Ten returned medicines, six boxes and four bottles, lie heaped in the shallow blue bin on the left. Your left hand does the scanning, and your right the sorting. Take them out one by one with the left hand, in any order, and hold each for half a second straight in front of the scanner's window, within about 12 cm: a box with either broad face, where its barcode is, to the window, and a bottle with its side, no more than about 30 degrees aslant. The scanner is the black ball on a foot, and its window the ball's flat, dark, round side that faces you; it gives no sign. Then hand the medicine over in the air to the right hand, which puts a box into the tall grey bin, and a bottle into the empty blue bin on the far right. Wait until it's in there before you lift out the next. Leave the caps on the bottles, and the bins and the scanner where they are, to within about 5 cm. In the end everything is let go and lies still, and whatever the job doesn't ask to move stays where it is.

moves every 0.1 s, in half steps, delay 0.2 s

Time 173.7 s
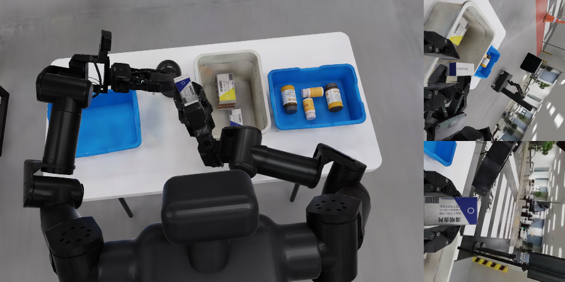C570 R478761387471527592593488534043e579741305 L463751385594534509525454415039e401731297

R614528525452524498490 L416538465509494539500
R614532525448526497490 L441528476507496527500
R609544526448524497490e508484513 L471514488502498512500
R604558524448522495490e500484518 L486506498
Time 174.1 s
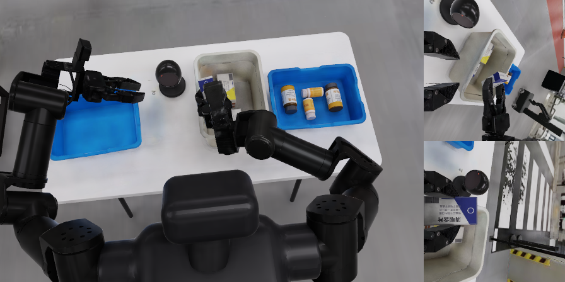C570 R496770389483558579597497524043e584737306 L444756379582555515538467414039e389727288

R579590510448518495490 L496502501
R558606508450512493490 L496502501
R533622494452506494490 L496502501
R519624492458504495490 L496502503
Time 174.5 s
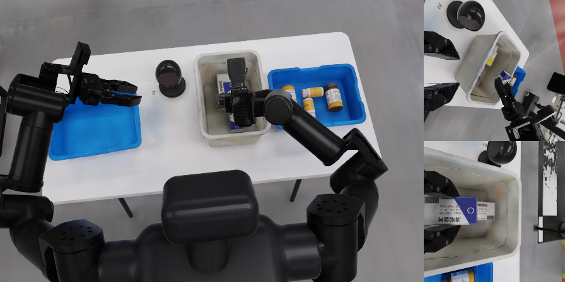C570 R512782391493582557599500513043e585734309 L442757378580558516540469414039e387727286

R509614489468502496490 L494502503
R509598491476502497490 L494502503
R506570497488500496490 L494502503
R504546499 L494502503
